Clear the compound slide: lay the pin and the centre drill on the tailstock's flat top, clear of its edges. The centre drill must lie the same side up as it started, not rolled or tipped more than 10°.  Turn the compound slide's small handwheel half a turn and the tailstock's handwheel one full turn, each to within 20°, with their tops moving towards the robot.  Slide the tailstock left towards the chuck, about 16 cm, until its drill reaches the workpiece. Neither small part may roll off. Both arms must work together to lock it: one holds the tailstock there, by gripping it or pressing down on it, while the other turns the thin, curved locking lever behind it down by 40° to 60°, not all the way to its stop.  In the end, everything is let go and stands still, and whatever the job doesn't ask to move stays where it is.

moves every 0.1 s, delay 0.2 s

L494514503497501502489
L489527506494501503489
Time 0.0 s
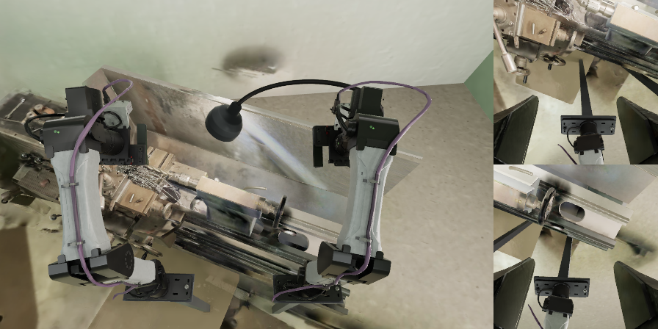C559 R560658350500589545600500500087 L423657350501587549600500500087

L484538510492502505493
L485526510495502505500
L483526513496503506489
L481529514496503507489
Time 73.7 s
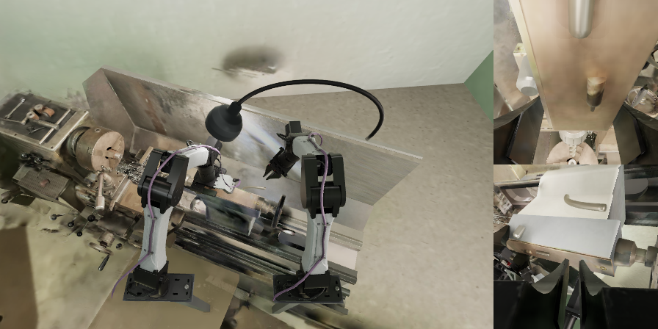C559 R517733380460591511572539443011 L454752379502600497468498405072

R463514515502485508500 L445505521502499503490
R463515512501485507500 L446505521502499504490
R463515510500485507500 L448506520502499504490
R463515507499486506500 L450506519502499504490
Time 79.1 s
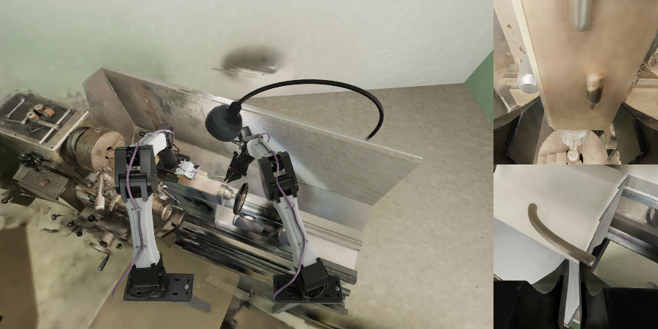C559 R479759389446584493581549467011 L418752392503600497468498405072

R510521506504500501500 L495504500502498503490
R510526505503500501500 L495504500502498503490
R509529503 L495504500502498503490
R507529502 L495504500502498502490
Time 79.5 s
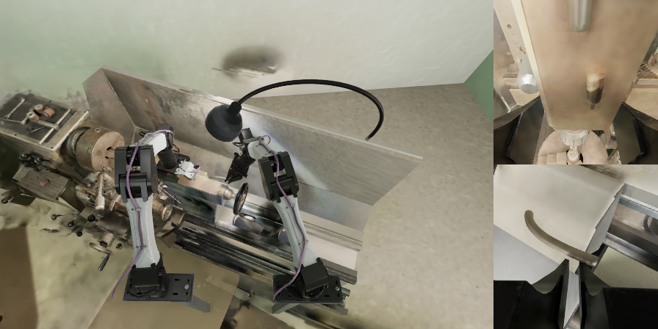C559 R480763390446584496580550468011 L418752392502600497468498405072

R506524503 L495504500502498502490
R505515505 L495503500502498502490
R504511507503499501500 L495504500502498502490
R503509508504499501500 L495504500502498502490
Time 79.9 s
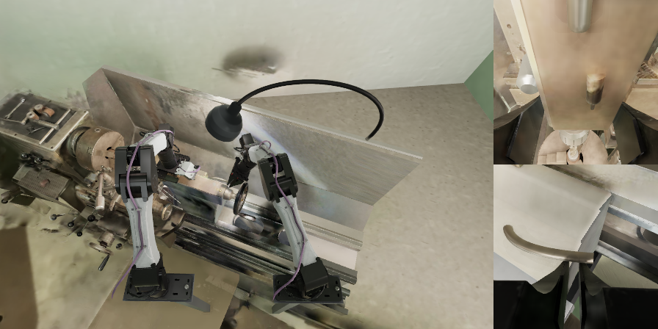C559 R481770388446584494581549467011 L418752392502600497468498405072

R502510509504500501500 L495504500502498502490
R502510510504500501500 L495504500502498502490
R501511509504500501500 L495504500502498502490
R502509508503500501500 L495504500502498502490
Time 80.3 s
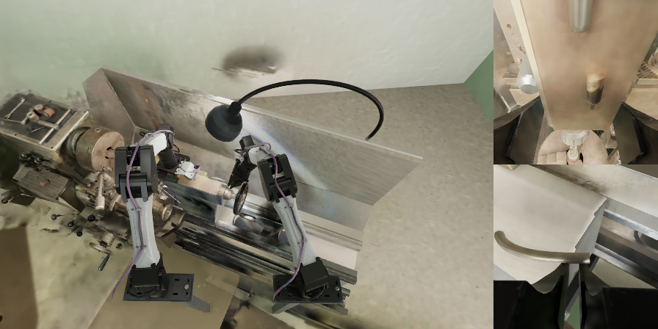C559 R481772389446584495581550468011 L418752392502600497468498405072

R502506507 L495504500502498502490
R502504507 L495504500502498502490
R502503507 L495504500502498502490
R502502507 L495504500502498502490
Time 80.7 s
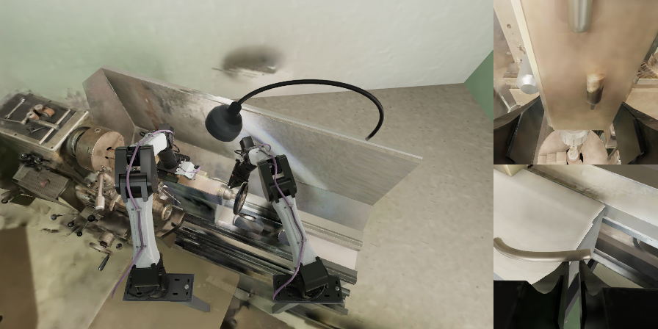C559 R481774389446584496580550468011 L418752392502600497468498405072

R502502506 L495504500502498502490
R502502506 L495503500502498502490
R502502506 L495503500502498502490
R502502506 L495504500502498502490
R502502506 L495504500502498502490
R502502506 L495504500502498502490
R502501506 L495504500502498502490
R502500504 L495504500502498502490
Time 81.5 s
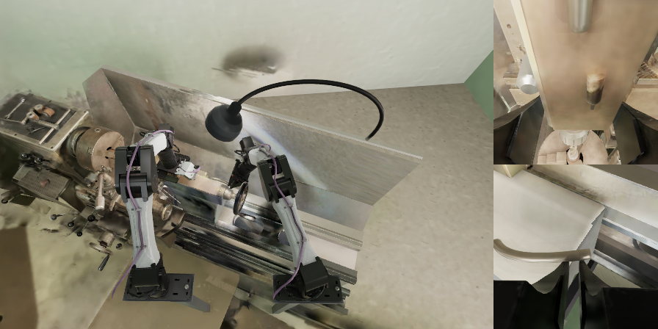C559 R481774390446584496580550468011 L418752392502600497468498405072

R502499503 L495504500502498502490
R502499503 L495503500502498502490
R502499503 L495503500502498502490
R502499503 L495504500502498502490
R502499503 L495504500502498502490
R502499503 L495504500502498502490
R502499503 L495504500502498502490
R502499502 L495504500502498502490
L495503500502498502490
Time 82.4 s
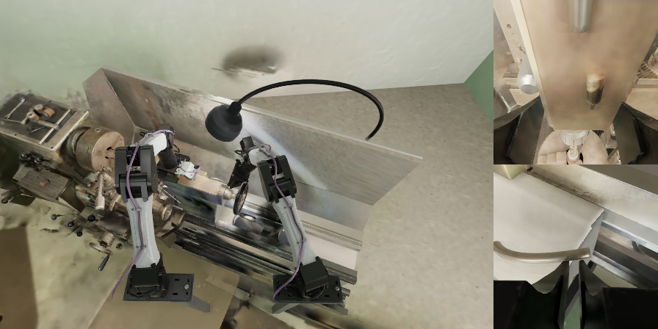C559 R481775390446584496580551469011 L418752392502600497468498405072

L495504500502498502490
L495503500502498502490
L495504500502498502490
R501485502 L495503500502498502516
R502470503 L495504500502498502516
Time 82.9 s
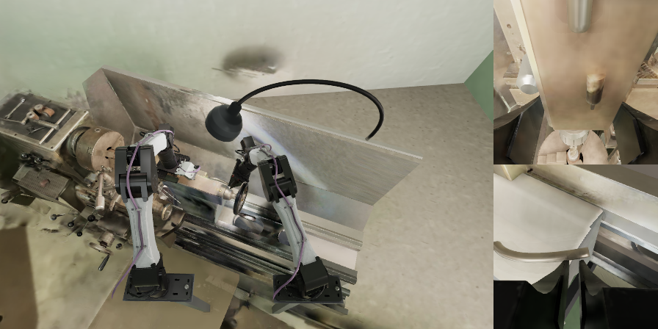C559 R481775390446584496580551469011 L418752392502600497468498405072

R503458504 L495503500502498502514
R506444505 L497501503503498501500
R509432505 L498500504503498500500
R511425505 L499500503503498500500
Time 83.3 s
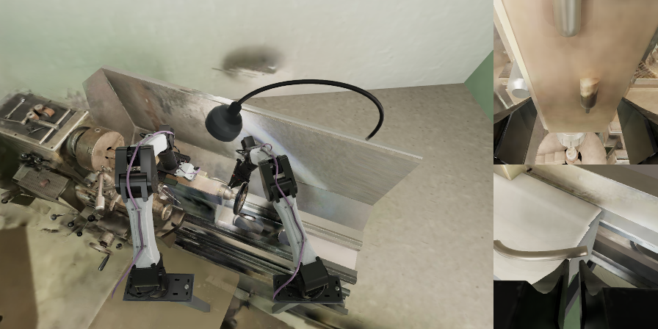C559 R482772391446584496580550469011 L418752391500600497468497405086

R509441501 L499500503502498499500
R517441493 L499485502502498499500
R526438486497499499500 L500470503502498499500
R538430480497499499500 L500454500502498499500
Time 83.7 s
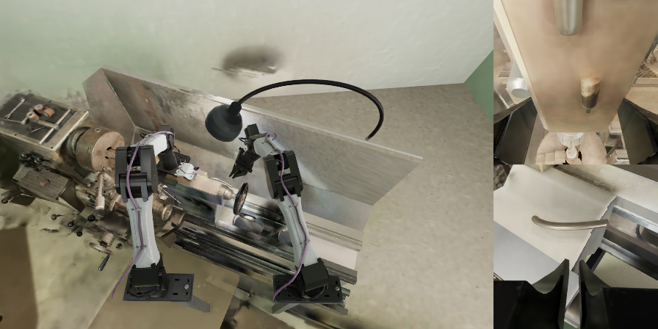C559 R485757395444583500579553470011 L417752391500600497468497405086

R545422479 L501439498503498499500
R532438483 L501443499504498499500
R516459485 L502442495504498499500
R502479485497497500500 L504448490503498499500
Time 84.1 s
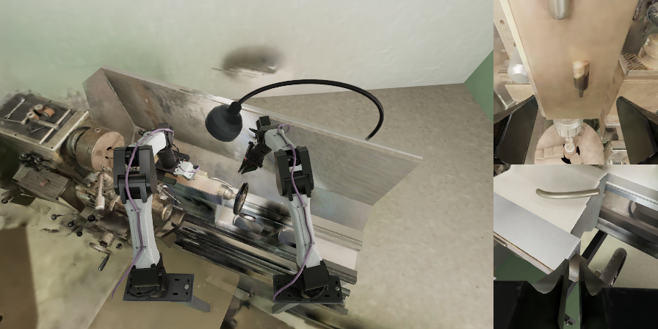C559 R498740393445583501579553469011 L417744390500600496468496405086

R496488482495497500500 L505452485
R495488484496498500500 L505461487
R495488486496498500500 L505466485
R495488487497498500500 L504472483
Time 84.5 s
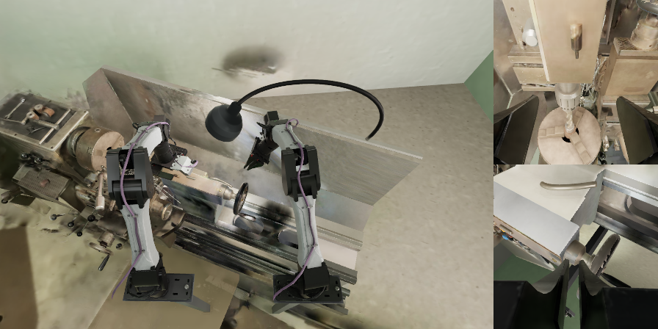C559 R500738393445583501579553470011 L418733389499600499468499405086

R495488487497498500500 L504474482
R495488488497499500500 L504473484
R495488488497499500500 L504473487
R495488488497499500500 L503475488
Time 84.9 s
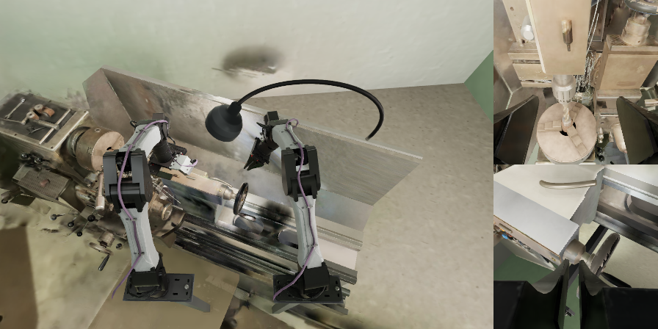C559 R500738393445583500579553470011 L419730386499600498468498405086

R495488488497499500500 L503476488
R495488488497499500500 L503477488
R495488488497499500500 L503477488
R495488489 L503479490
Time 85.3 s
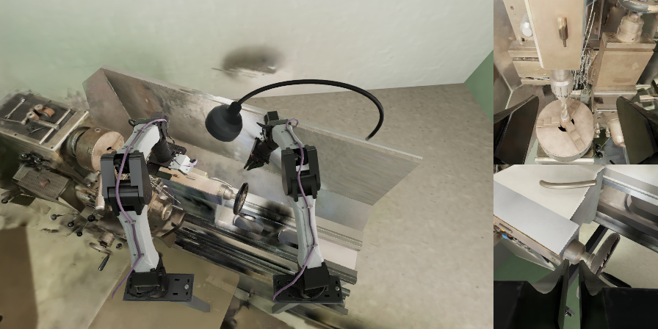C559 R500738392445583500579553469011 L419726384499600498468498405086

R496487494 L503482491
R498487498 L503484492
R499490500 L503485493
R500492500 L503485493
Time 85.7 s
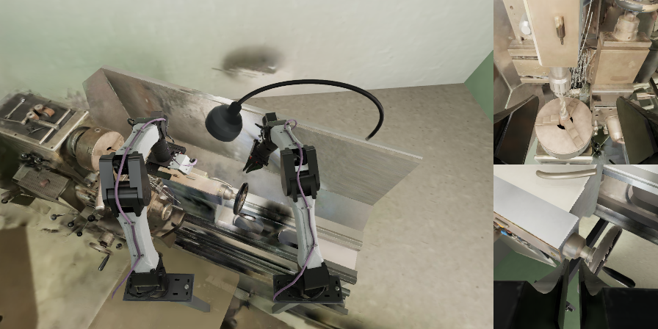C559 R499737389445583497580552469011 L419725384499600498468497405086

R500492501 L503485493502498499500
R500492500 L502485493502498499500
R500492501 L502485493502498499500
R500492501 L502484495502497499500
R500492501 L502484495502498499500
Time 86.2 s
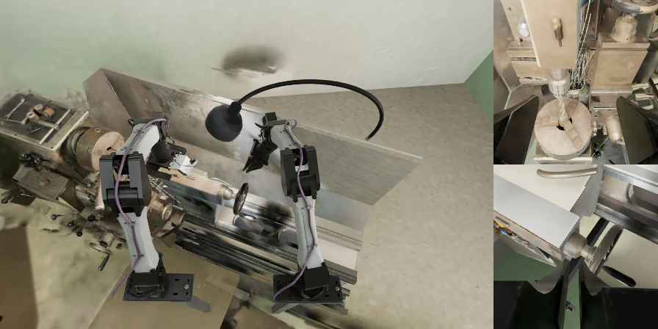C559 R499737389445583497580551469011 L419725383499600497468497405086

R500492501 L502484495502498499500
R500492501 L502483495502498499500
R500492501 L502483496502498499500
R500492501 L502484495502498499500
R500492501 L502484496503498499500
R500492501 L502484496503498499500
R500492501 L502484496503498499500
R500493501 L502483496503498499500
R500495501 L502483496503498499500
L502485497502498499500
L502490497
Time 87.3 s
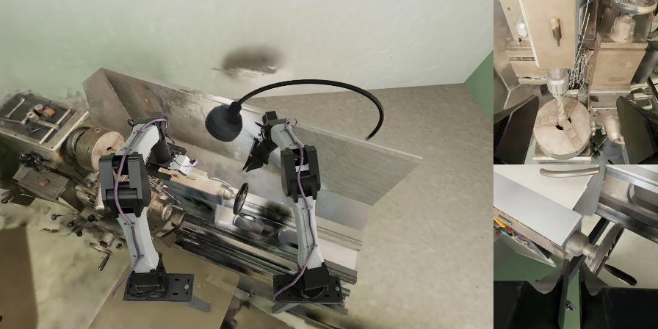C559 R499735390445583498580552470011 L419724383499600498468498405086

L502492496
L502492497
L502492497
L502492497
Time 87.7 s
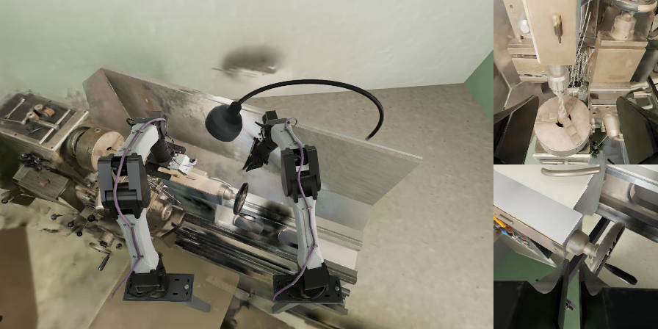C559 R499735390445583497580552470011 L419723382499600498469498405086

L502492497
L502492497
L502492497
L502492497
L502492498
L501493499
L501495500
L501497500
L501498501
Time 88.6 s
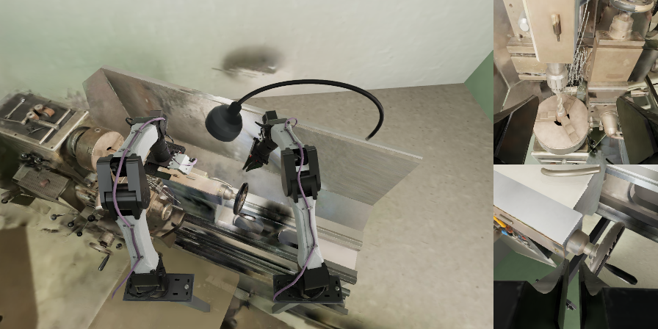C559 R499735390445583497580552469011 L420722382499600498470498405086

L501498501
L500498501
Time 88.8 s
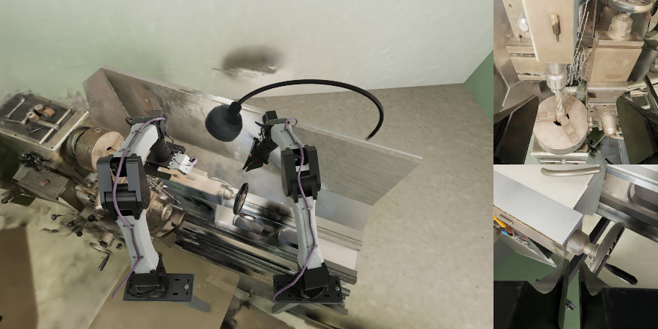C559 R499735390445583497580552469011 L420722381499600498470498405086

done
